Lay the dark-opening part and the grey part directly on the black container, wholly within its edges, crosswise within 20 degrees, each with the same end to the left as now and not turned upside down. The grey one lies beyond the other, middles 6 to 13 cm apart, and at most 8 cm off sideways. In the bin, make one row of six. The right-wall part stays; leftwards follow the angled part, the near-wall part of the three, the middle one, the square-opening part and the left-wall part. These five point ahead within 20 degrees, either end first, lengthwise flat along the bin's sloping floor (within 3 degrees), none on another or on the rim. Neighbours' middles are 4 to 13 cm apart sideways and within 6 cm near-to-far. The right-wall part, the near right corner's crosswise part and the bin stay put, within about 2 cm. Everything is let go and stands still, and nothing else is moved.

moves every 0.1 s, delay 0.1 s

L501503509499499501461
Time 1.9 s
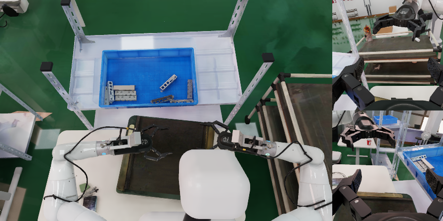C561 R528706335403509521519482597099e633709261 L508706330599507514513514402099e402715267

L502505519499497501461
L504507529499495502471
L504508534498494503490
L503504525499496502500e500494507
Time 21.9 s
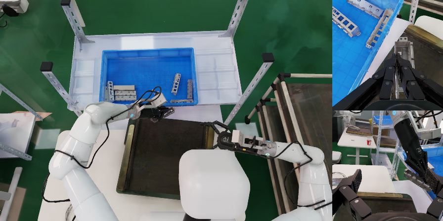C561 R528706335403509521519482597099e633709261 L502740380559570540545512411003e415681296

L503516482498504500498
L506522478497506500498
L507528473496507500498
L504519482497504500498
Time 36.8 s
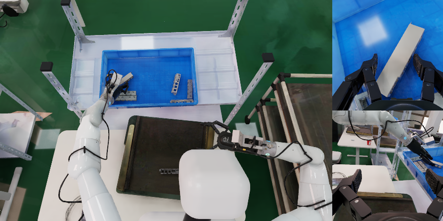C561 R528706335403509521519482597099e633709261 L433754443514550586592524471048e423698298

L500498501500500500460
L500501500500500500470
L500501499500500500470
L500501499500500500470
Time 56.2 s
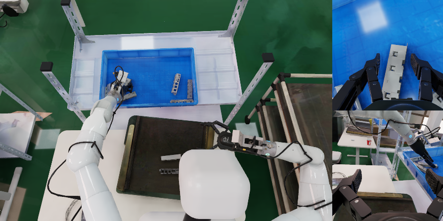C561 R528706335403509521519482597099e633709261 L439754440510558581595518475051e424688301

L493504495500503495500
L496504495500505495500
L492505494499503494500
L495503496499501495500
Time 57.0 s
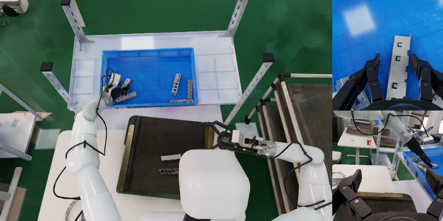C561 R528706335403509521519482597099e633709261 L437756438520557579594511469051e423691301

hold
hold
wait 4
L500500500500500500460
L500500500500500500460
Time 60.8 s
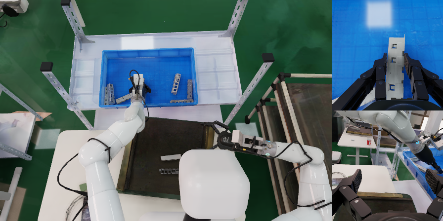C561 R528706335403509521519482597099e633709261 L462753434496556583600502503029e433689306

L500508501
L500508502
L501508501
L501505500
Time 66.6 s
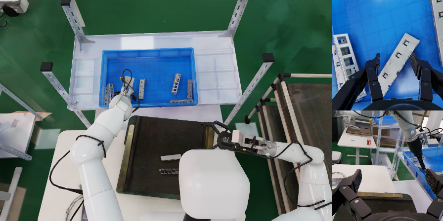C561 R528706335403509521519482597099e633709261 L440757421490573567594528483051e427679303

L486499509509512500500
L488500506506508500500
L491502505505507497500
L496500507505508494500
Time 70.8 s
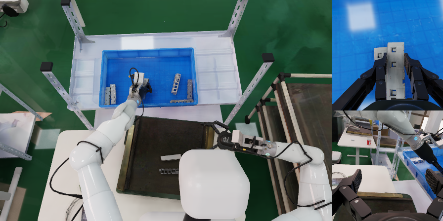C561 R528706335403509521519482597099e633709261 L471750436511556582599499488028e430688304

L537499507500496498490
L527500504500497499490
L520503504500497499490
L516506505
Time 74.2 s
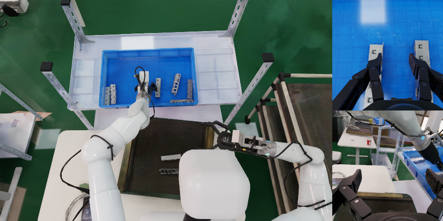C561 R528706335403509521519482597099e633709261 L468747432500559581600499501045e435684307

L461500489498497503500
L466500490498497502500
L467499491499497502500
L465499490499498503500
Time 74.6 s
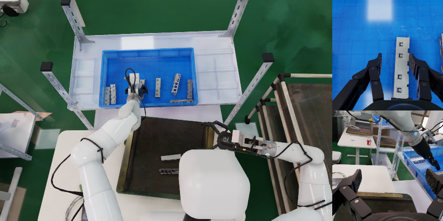C561 R528706335403509521519482597099e633709261 L456747428495561579600502505045e427683304

L462500488498497503500
L460500488498497502500e482503489
L461500489498497502500e482504488
L463502488498496502500
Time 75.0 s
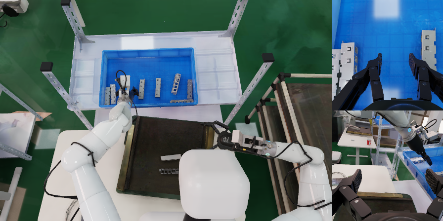C561 R528706335403509521519482597099e633709261 L441748423490563577600507507045e421683300

L478501492
L483499495
L481499494499499501500
L478500494
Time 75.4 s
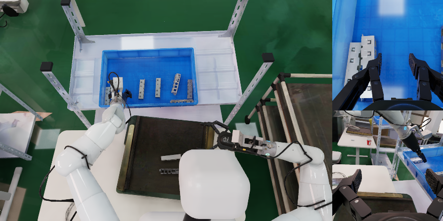C561 R528706335403509521519482597099e633709261 L433749420487564576599509510045e417683298

L483499495499498501500
L489499497
L492498498
L490499497
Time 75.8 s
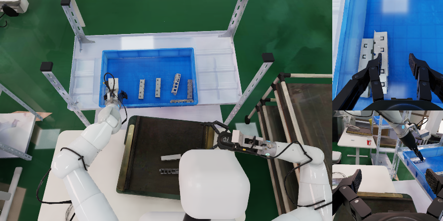C561 R528706335403509521519482597099e633709261 L428749418485565575599510511045e415683296

L490499497500499501500
L492499498
L493499498
L492499498
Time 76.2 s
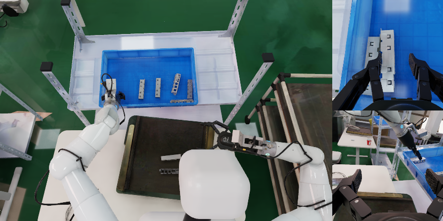C561 R528706335403509521519482597099e633709261 L425749417484565575599511512045e414683295

L494499498
L497499499
hold
hold
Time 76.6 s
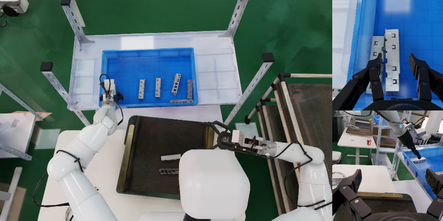C561 R528706335403509521519482597099e633709261 L423749417484565575599511512045e413683294

hold
L499505501501500501500
L498510502
L498514500
L498511500
L497509501
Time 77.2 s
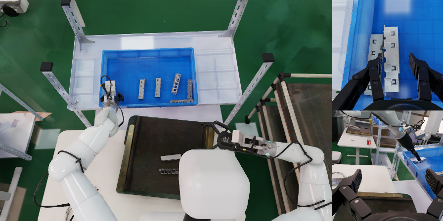C561 R528706335403509521519482597099e633709261 L423753418484564575599511512045e413685294

L497508501500498500500
L497508501
L500509501
L499508501
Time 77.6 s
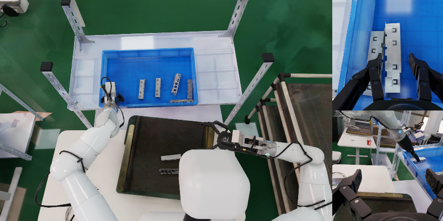C561 R528706335403509521519482597099e633709261 L422756418483564575598511513045e413687294

L499504500
hold
hold
hold
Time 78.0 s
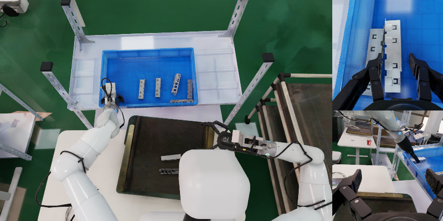C561 R528706335403509521519482597099e633709261 L422757418483564575598511513045e413687294

L499500500501500501460
L500500500501500501460
L501502499500500500466
L500502499499500500472
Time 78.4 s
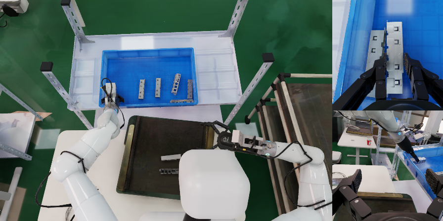C561 R528706335403509521519482597099e633709261 L422756418482563576598512513029e413688294

L500502499499500500472
L500502499500500500472
hold
L500502499
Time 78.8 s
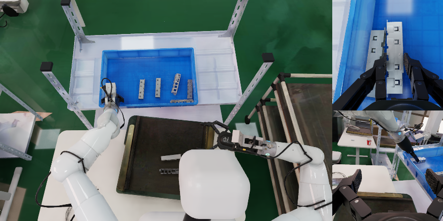C561 R528706335403509521519482597099e633709261 L422756418482563576598512513029e413687294

L506494499499501499490
L513486499499503499490
L521486505500506498490
L525490509501507498490
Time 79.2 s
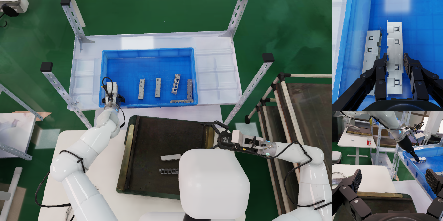C561 R528706335403509521519482597099e633709261 L427754418487564576599511508029e413686294

L521495508501505498490
L519497507501505499490
L517497506500504499490
L511497504500503499490
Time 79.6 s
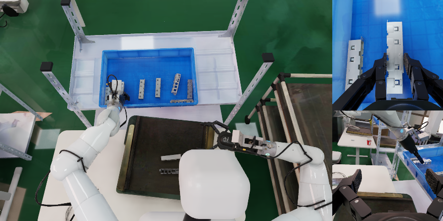C561 R528706335403509521519482597099e633709261 L434753420493564576600510501029e414685295

L508499504
L506502504
L505505503500501499490
L506505503
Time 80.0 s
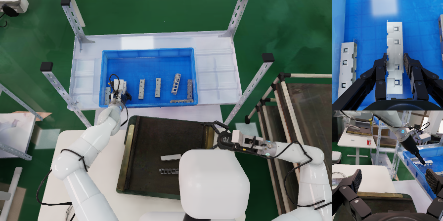C561 R528706335403509521519482597099e633709261 L437754422495564577600509499029e415686296

L504506503500501499490
L505505503
L504503502
L503501501
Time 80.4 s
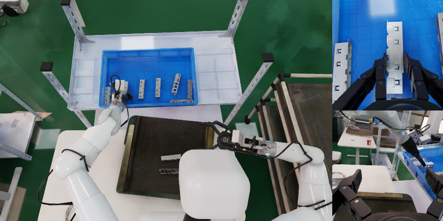C561 R528706335403509521519482597099e633709261 L438755423496564577600508498029e415687296

hold
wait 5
L500501500500501500516
L500501500500501500516
L499500499500500500513
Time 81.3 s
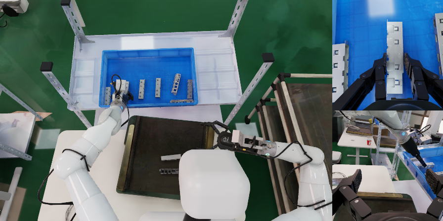C561 R528706335403509521519482597099e633709261 L440756423498564577600508497040e415687296

L496498500
L496498501
L497498501
L497498501
L498489498
L499480496
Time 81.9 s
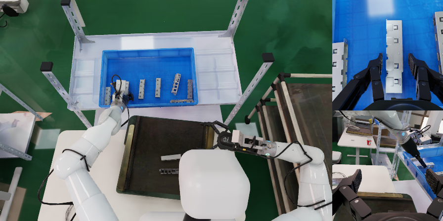C561 R528706335403509521519482597099e633709261 L439756422497564577600508497043e415685296

L499466490499500500500
L499457485498500500500
L498448480497500499500
L499445475495501499500
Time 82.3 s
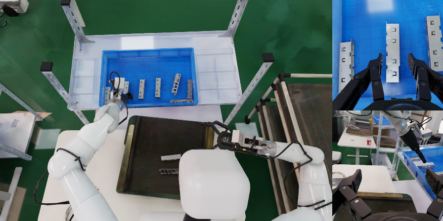C561 R528706335403509521519482597099e633709261 L440743415498568573600507496043e414677295

L497452480497501499500
L496461487499500500500
L495481493
L497490499
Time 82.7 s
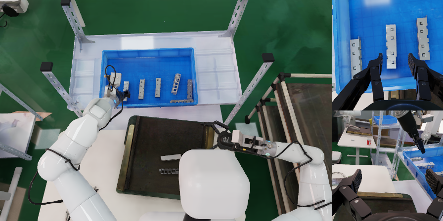C561 R528706335403509521519482597099e633709261 L440730408499571570600506495043e413668293

L499496501
L499497501
L499497501
L498498500
L498498500
L498498500
L498498500
L498498500
L498498500
L498498500
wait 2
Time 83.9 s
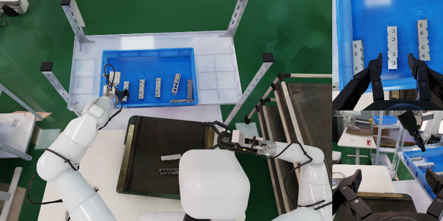C561 R528706335403509521519482597099e633709261 L440729408499571570600506495043e413667293

hold
hold
hold
hold
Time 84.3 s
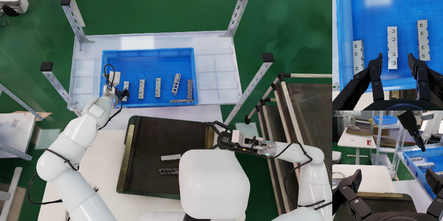C561 R528706335403509521519482597099e633709261 L440729408499571570600506495043e413667293

hold
hold
hold
hold
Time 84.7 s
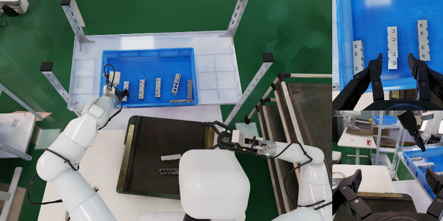C561 R528706335403509521519482597099e633709261 L440729408499571570600506495043e413667293

hold
hold
hold
hold
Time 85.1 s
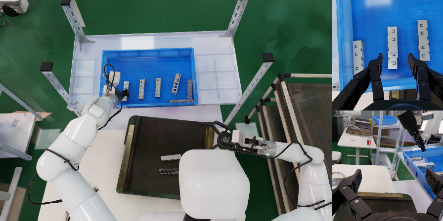C561 R528706335403509521519482597099e633709261 L440729408499571570600506495043e413667293

done
